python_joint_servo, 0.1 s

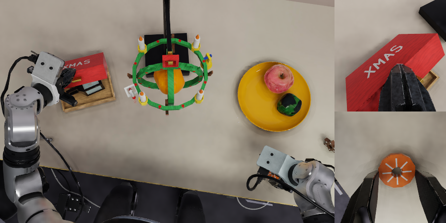R joints -29 -81 33 -4 13 31 63, 227 -277 15, 6 17 -98, 95 -32 0, 39. L joints -36 49 15 -10 -12 78 -43, 356 254 125, 75 -22 -62, -29 -96 -1, 0. Camera 136 -17 828, 23 5 -97, 19 -98 0
right.servo_j([-0.499, -1.419, 0.578, -0.076, 0.219, 0.538, 1.107])
right.gripper.move(0.039)
left.servo_j([-0.626, 0.850, 0.261, -0.176, -0.201, 1.356, -0.757])
left.gripper.move(0.000)

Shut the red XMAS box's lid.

right.gripper.move(0.000)
left.servo_j([-0.482, 0.920, 0.272, -0.236, -0.252, 1.273, -0.883])
